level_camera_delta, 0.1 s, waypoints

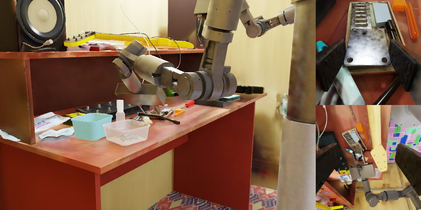R 215 -55 1381, -26 92 -31, 78 1 -63, 66. L -24 249 1201, 29 60 75, 93 -1 -36, 50. Camera 285, 0 19 98, 100 0 0

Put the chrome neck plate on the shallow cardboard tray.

R500500500501499500499 L501506502500500499507
